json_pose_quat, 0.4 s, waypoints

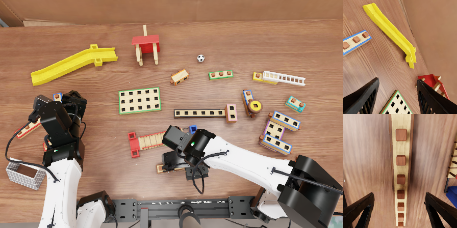R 146 -37 56, 0 0 -100, 99 14 0, 68. L 334 345 168, 83 23 -51, 55 -46 70, 54. Camera 27 32 872, 34 0 -94, -2 -100 -1
{"right": {"position": [0.146, -0.037, 0.056], "rotation": [0.001, 0.657, 0.754, -0.001], "gripper": 0.068}, "left": {"position": [0.334, 0.345, 0.168], "rotation": [0.163, 0.715, 0.493, 0.468], "gripper": 0.054}}

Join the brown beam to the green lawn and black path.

{"right": {"position": [0.148, -0.040, 0.015], "rotation": [0.001, 0.656, 0.755, -0.002]}}
